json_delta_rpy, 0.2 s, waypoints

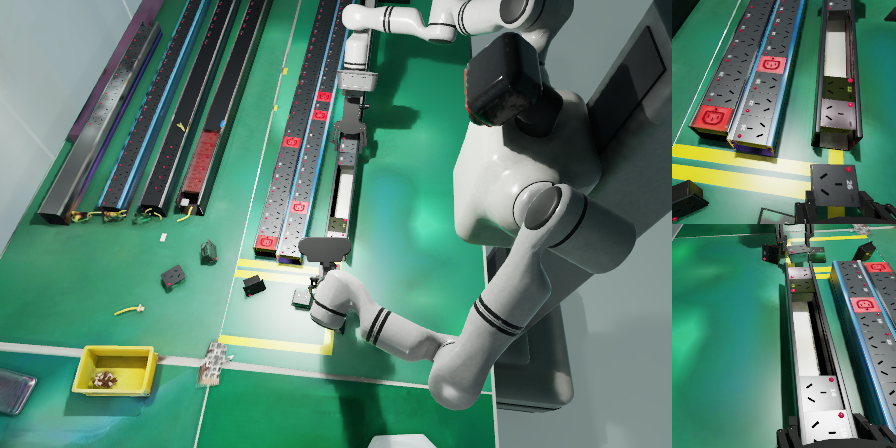R 322 -262 70, 1 57 -82, 100 -1 0, 61. L 327 135 62, 9 -50 -86, -99 -13 -2, 48. Camera 262 546 1014, 6 -51 -86, -99 -11 0

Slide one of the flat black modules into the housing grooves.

{"right": {"position": {"x": -0.1, "y": 0.1, "z": 0.1}, "rotation": {"roll": 0.0, "pitch": 0.1, "yaw": -0.1}, "grip": 0.33}, "left": {"position": {"x": -2.6, "y": -11.9, "z": -3.1}, "rotation": {"roll": -0.6, "pitch": -0.1, "yaw": -2.4}, "grip": 0.08}}
